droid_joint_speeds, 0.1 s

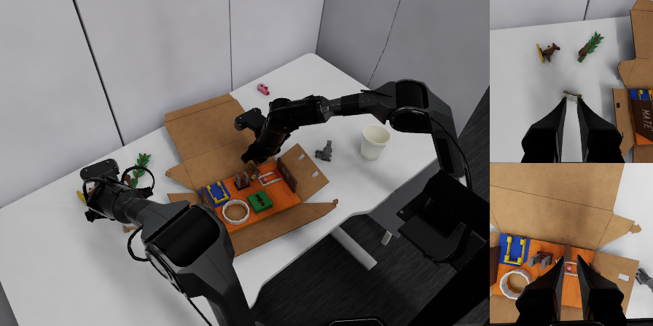R joints 41 123 -94 -15 55 47, 395 -35 77, 34 0 -94, 0 -100 0, 20. L joints 9 108 -72 -26 34 39, 456 326 105, 49 -15 -86, -21 -98 6, 16. Camera -128 424 879, 51 -40 -76, -62 -79 0

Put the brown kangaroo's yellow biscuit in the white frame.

[0.00, 0.00, 0.00, 0.00, 0.00, 0.00, 0.80, -0.05, 0.48, -0.69, 0.53, 0.16, -0.85, 0.84]
